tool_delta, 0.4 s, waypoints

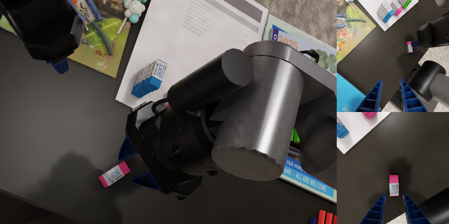R 309 652 155, 0 100 0, 59 0 -81, 28. L 157 533 239, 55 83 -10, 44 -39 -81, 28. Camera 708, 47 83 31, 87 -49 0

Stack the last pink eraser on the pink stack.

R499499540500500500499 L500500500500500500501
